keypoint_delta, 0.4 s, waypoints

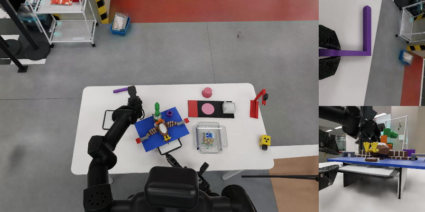R 46 1191 295, -67 12 73, 10 99 -8, 21. L -167 1258 702, -18 69 70, 97 0 25, 12. Camera 1280, 0 89 45, 100 -1 0

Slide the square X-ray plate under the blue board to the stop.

R525544511505465500498475507 L500500500488500497512500503
